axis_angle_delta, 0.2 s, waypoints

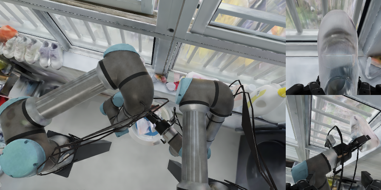R 320 37 220, 53 84 -14, 19 -27 -94, 88. L 525 163 79, 69 -2 -73, -2 -100 1, 60. Camera 155 3 1097, 26 7 -96, 27 -96 0

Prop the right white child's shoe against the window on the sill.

right position: 0.0 0.0 0.0; rotation: -0.10 -0.90 -0.41 0.6; gripper: 8.7
left position: 2.6 0.3 -1.5; rotation: -0.01 -1.00 0.05 4.9; gripper: 2.0
